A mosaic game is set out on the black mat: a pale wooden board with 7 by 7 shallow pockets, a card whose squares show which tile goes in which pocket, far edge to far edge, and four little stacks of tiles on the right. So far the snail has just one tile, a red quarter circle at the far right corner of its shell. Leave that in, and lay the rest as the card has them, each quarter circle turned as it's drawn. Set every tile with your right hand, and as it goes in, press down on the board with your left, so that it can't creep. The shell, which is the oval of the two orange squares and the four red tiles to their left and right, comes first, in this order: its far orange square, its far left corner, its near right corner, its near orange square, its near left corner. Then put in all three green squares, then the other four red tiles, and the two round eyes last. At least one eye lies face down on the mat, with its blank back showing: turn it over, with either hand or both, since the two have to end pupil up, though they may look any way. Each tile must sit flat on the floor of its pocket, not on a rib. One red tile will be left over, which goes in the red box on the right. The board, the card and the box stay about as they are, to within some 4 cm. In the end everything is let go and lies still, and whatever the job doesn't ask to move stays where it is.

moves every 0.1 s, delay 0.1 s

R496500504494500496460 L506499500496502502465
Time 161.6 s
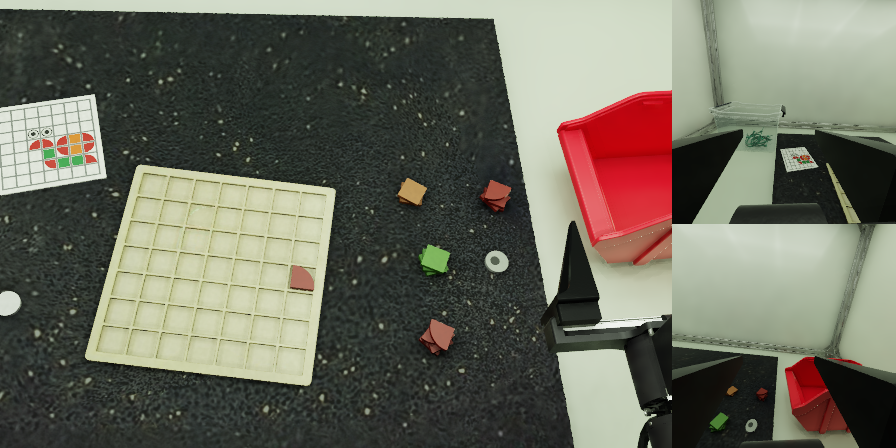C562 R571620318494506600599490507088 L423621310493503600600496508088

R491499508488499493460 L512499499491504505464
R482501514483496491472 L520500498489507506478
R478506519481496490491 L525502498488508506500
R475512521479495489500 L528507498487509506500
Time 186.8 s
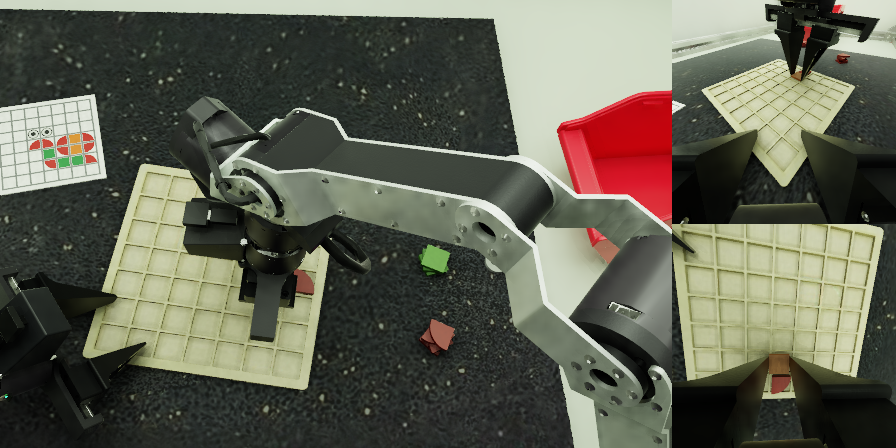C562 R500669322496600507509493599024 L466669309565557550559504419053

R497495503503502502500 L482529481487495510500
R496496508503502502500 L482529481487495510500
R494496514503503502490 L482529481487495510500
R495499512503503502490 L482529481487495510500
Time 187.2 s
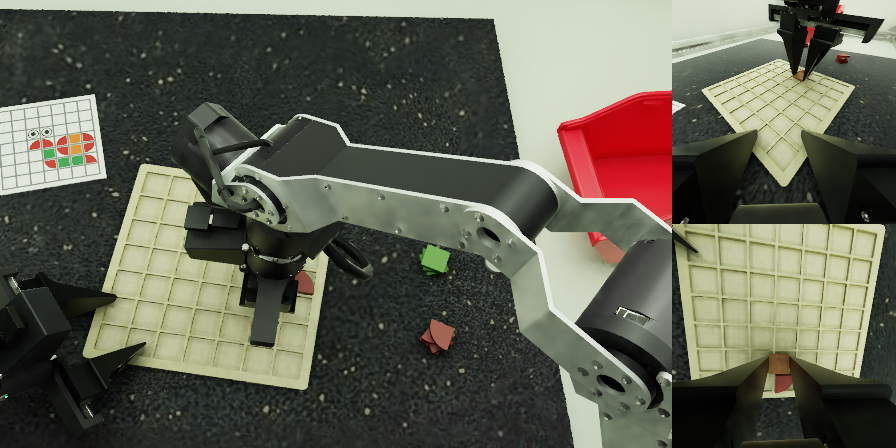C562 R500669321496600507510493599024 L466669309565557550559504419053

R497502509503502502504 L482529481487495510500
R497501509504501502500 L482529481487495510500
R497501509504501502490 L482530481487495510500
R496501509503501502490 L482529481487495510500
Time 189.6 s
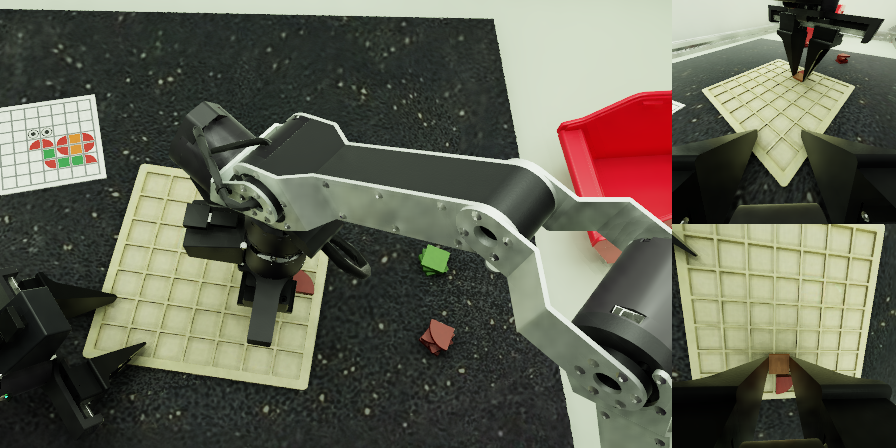C562 R500669321496600507512494599024 L466669309565557550559504419053

R497501509504501501504 L482530481487495510500
R497501509503501501500 L482529481487495510500
R497500509503501502490 L482529481488495510500
R497498504503501502490 L482529481487495510500
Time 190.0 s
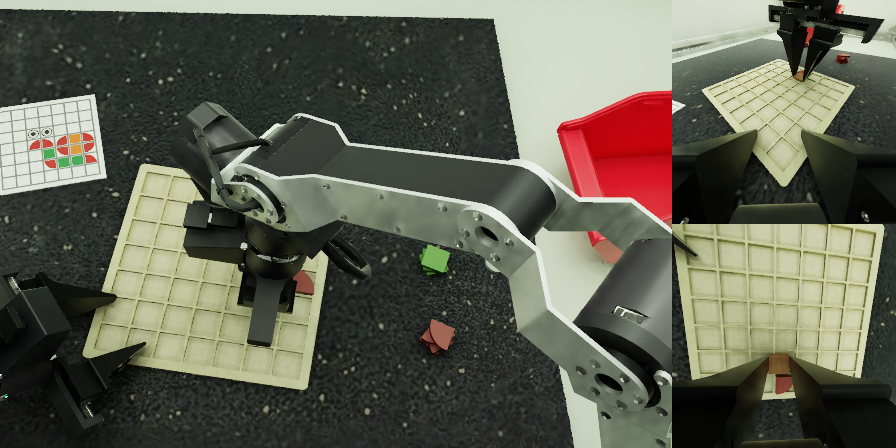C562 R500669321495600507511494599024 L466669309565557550559504419053

R497495500503501501504 L482529481487495510500
R497495504503501501500 L482529481487495510500
R496495510503500501490 L482530481487495510500
R495495515503500502490 L482529481487495510500
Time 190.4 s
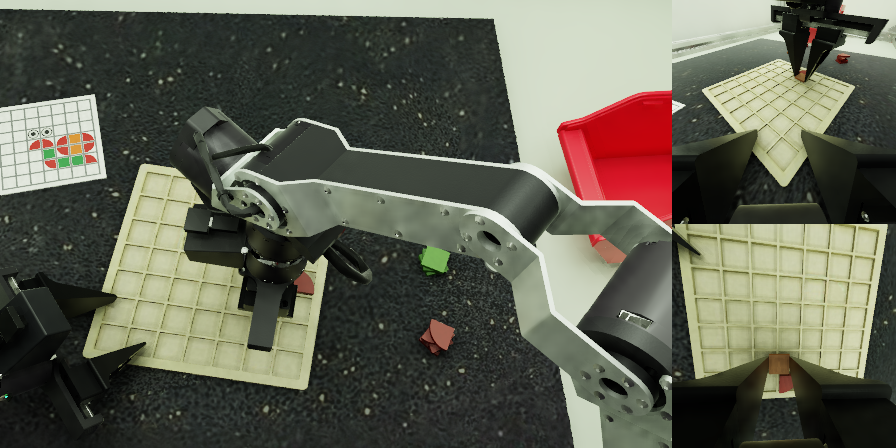C562 R500669320496600507512494599024 L466669309565557550559504419053

R495496517503500502504 L482529481487495510500
R496497516504501502500 L482529481487495510500
R497500512504502502490 L482529481487495510500
R497501509504501502490 L482530481487495510500
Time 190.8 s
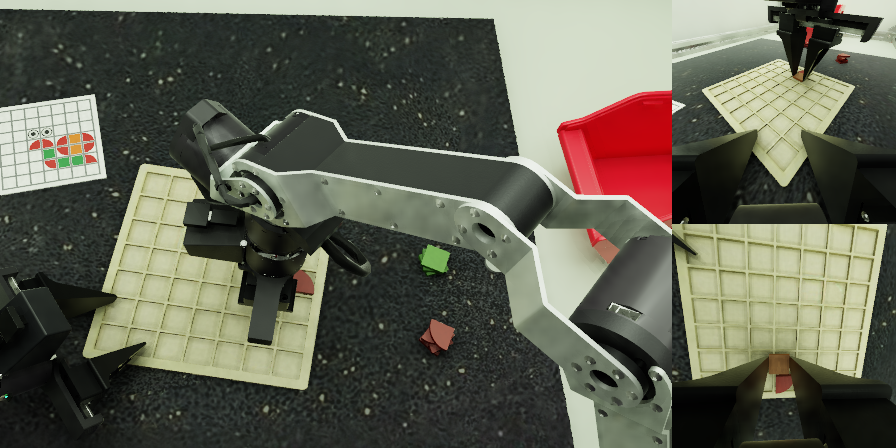C562 R500669321496600506511495599024 L466669309565557550559504419053

R497501509504501502504 L482530481487495510500
R497501509504501502500 L482529481487495510500
R497501509504501502490 L482529481488495510500
R497501509504501502490 L482529481487495510500
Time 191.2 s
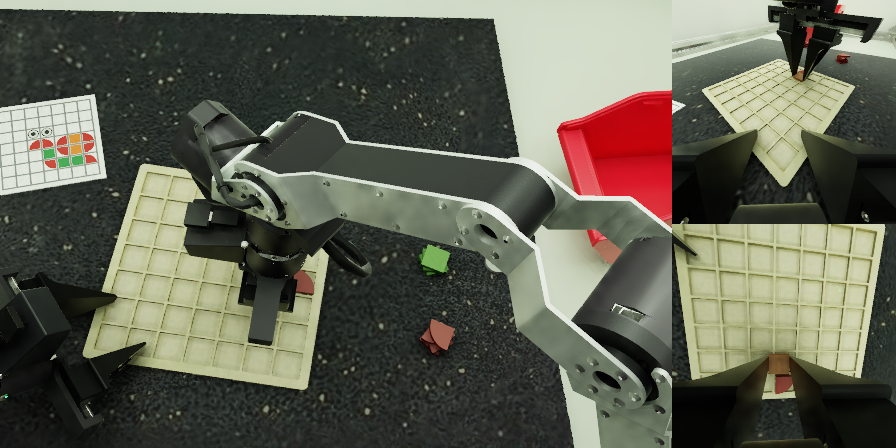C562 R500669321495600506511494599024 L466669309565557550559504419053

R497501509503501501504 L482529481487495510500
R497501509503501501500 L482529481487495510500
R497501509503501501490 L482529481487495510500
R497501509503501501490 L482529481487495510500
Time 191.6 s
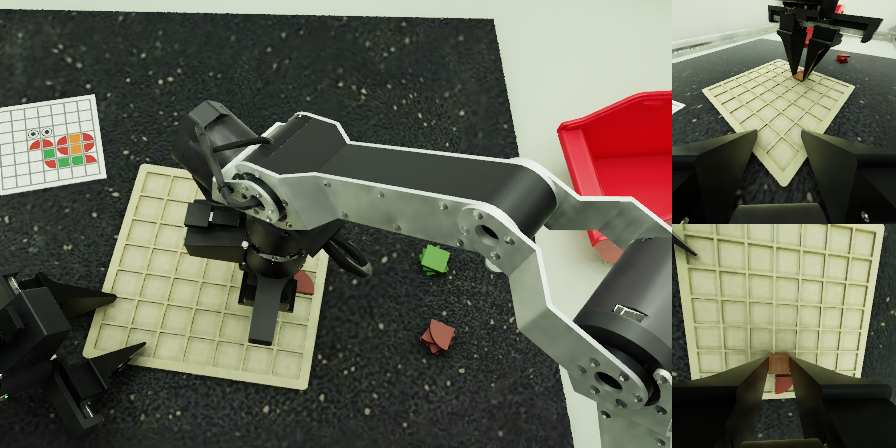C562 R500669321495600507511494599024 L466669309565557550559504419053

R497501509503501501504 L482529481487495510500
R497498504503501501500 L482529481487495510500
R497495500503501501490 L482529481487495510500
R498495501503501501490 L482529481487495510500
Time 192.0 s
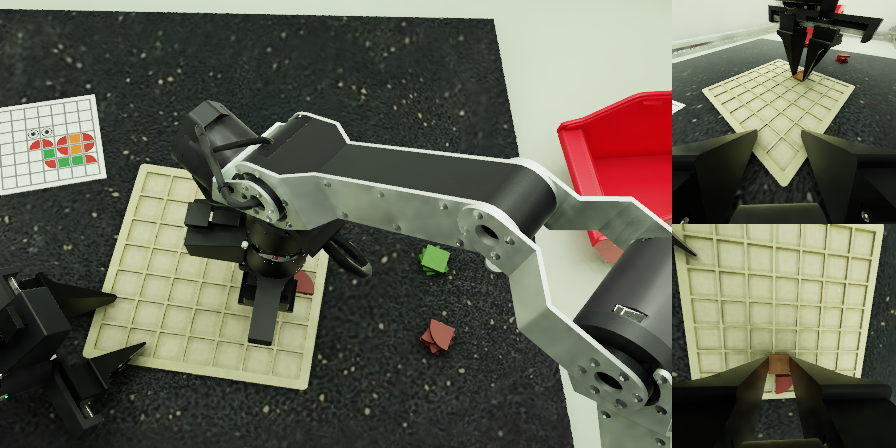C562 R500669321495600507512494599024 L466669309565557550559504419053

R496495506504500502504 L482529481487495510500
R496495512504501502500 L482529481487495510500
R495495516504501502490 L482529481487495510500
R494496517503501502490 L482530481487495510500
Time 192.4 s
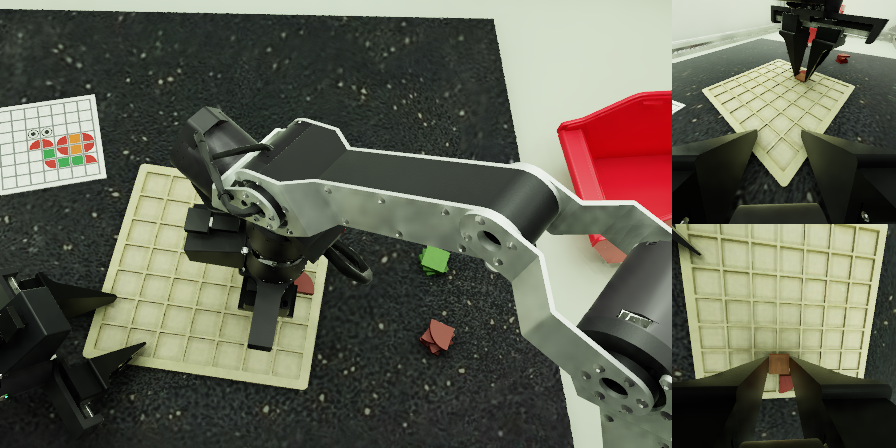C562 R500669320496600507512494599024 L466669309565557550559504419053

R497500514503501502504 L482530481487495510500
R498502511504501502500 L482529481487495510500
R497501509504501502490 L482529481487495510500
R497501509504501501490 L482529481487495510500
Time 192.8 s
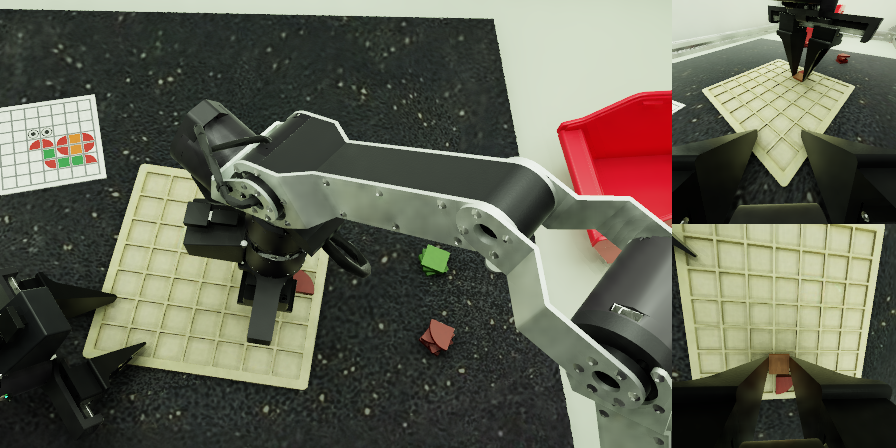C562 R500669321495600506512494599024 L466669309565557550559504419053

R497501509504501501504 L482529481487495510500
R497501509504500501500 L482529481487495510500
R498501510504500501490 L482529481487495510500
R498501510504501501490 L482529481487495510500
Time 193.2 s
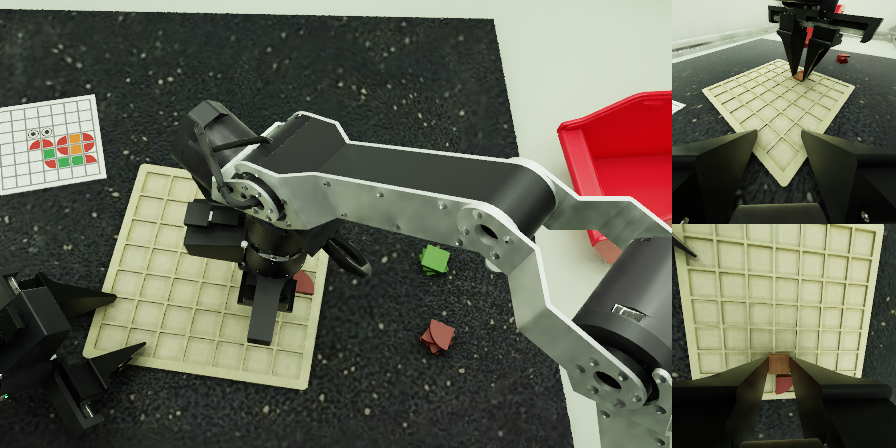C562 R500669321495600506512494599024 L466669309565557550559504419053

R497501509504501501504 L482530481487495510500
R497501509504501501500 L482529481487495510500
R497501509504500501490 L482529481487495510500
R498496504504501501490 L482529481487495510500
